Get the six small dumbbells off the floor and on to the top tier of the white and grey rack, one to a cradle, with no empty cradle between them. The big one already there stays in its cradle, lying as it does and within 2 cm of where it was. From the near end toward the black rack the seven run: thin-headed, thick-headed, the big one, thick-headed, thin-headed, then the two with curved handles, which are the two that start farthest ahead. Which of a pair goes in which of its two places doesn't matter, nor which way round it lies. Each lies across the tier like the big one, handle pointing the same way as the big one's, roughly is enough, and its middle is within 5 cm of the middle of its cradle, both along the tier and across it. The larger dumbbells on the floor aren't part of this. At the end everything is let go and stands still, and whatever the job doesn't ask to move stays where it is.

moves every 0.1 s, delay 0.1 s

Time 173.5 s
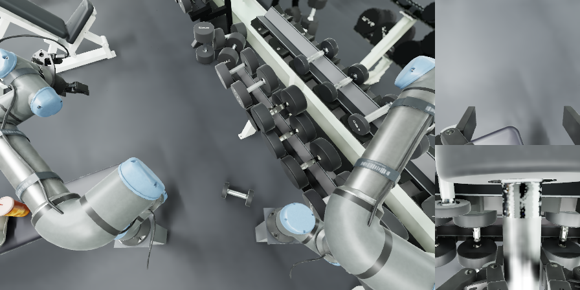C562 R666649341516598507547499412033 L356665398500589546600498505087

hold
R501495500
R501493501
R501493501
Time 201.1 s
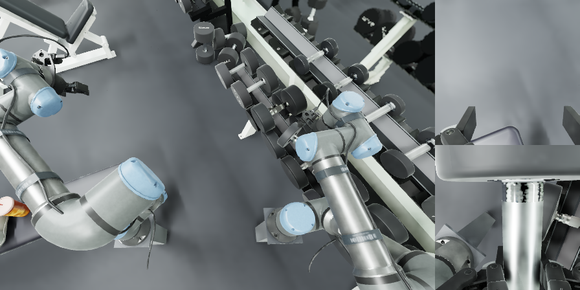C562 R592699346493600496575508565033 L356665398500589546600498505087

R544461481502514499490
R543462479502515499490
R543462478502515499490
R542463476502515499490
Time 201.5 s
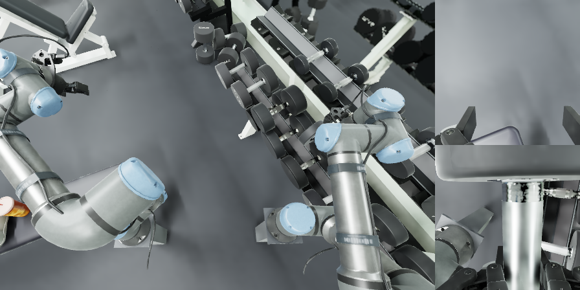C562 R610686337493600498587507549033 L356665398500589546600498505087

R541462476502515498490
R541462475502515498490
R541462475502515498490
R541463474502516498490
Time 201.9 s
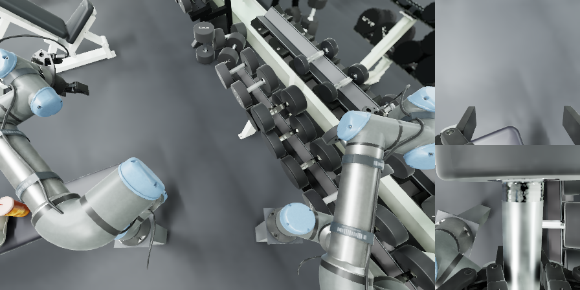C562 R623675329494600499594506534033 L356665398500589546600498505087

R541463474502516497490
R540463473502516497490
R540463472502516497490
R540463472502516497490
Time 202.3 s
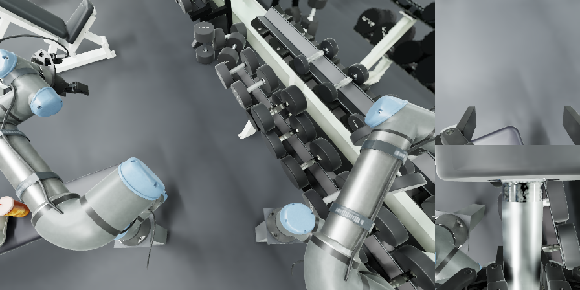C562 R637664320497600500599503515033 L356665398500589546600498505087

R540463472503516497490
R540463471503515497490
R539463470503515497490
R539462470502515497490
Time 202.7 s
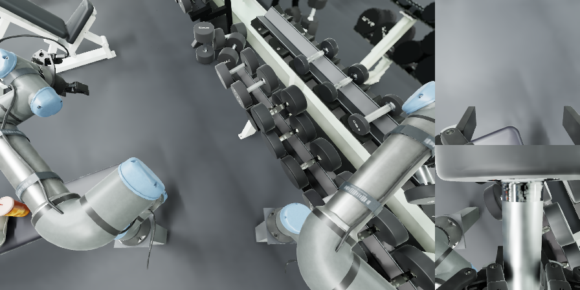C562 R651652309499600502600501495033 L356665398500589546600498505087

R539462470503515497490
R539462469503515497490
R538463469503515496490
R538462469503514496490
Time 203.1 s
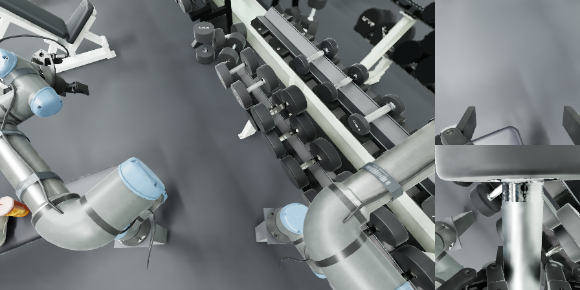C562 R665640298502600504597499477033 L356665398500589546600498505087

R539462469503514496490
R539461468504514496490
R538462469504514496490
R536462468504514496490
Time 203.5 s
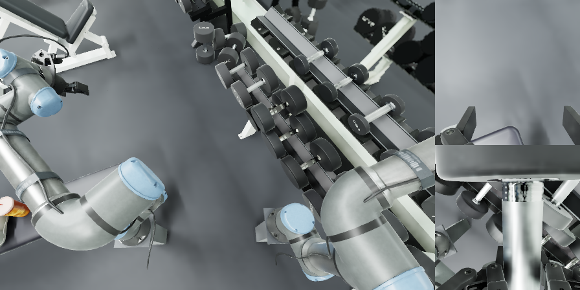C562 R679628287506600507591498460033 L356665398500589546600498505087

R535463469503513496490
R530467473503511496490
R526471477503509496490
R517479485502506497490
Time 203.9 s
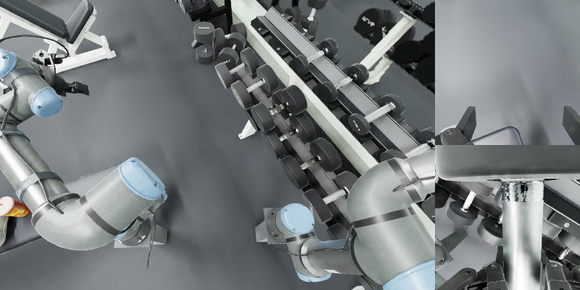C562 R691617277510599509584497446033 L356665398500589546600498505087

R513483488502505497490
R504492496
R502495497
R499499501
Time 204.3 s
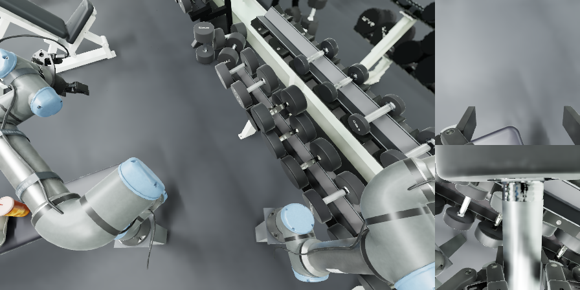C562 R696614273511599510581497442033 L356665398500589546600498505087

R499496501
R498494501
R498493501
R499494500
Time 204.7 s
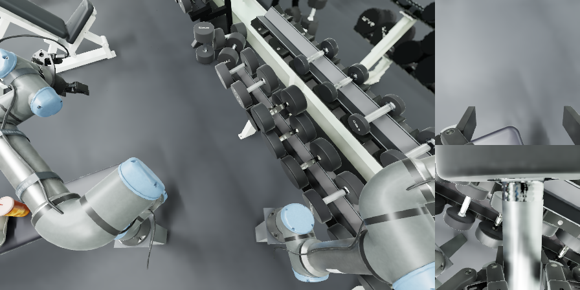C562 R696616273510599510581497441033 L356665398500589546600498505087

R500500500500500500490
R500500500
hold
R499495500
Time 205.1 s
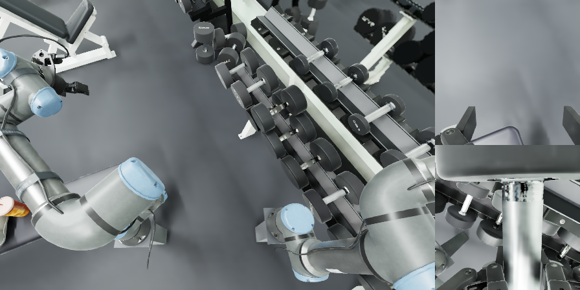C562 R696617273508599510581499441033 L356665398500589546600498505087

R499493500
R499493500
R499493500
R499492500
R499492500
R499492500
R499493500
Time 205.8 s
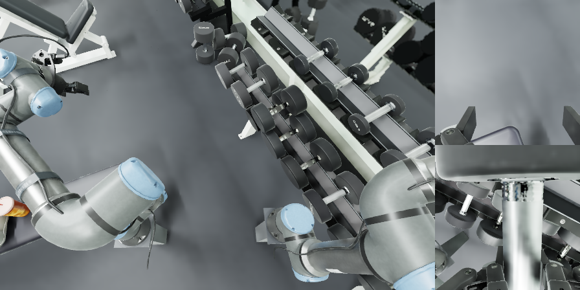C562 R696617273508599510581499441033 L356665398500589546600498505087

R499494500
R499494500
R499494500
R499492500
R499492500
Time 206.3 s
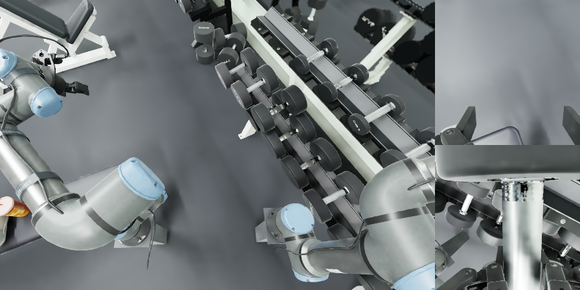C562 R696618273508599510581499441033 L356665398500589546600498505087

R499492500
R499493500
R499494500
R499494500
R499494500
